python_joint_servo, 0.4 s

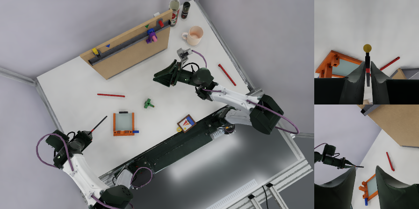R joints 24 82 40 49 -23 52, 352 -52 259, 69 72 11, 53 -40 -75, 35. L joints 23 85 65 -57 0 -84, 289 390 115, 21 11 -97, 93 28 24, 8. Camera 166 55 958, 10 -6 -99, -49 -87 1
right.servo_j([0.416, 1.433, 0.690, 0.847, -0.395, 0.908])
right.gripper.move(0.035)
left.servo_j([0.394, 1.478, 1.133, -0.991, -0.008, -1.469])
left.gripper.move(0.008)

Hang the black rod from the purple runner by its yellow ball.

right.servo_j([0.534, 1.375, 0.658, 0.863, -0.337, 0.667])
left.servo_j([0.220, 1.529, 1.245, -0.921, -0.043, -1.262])
left.gripper.move(0.000)
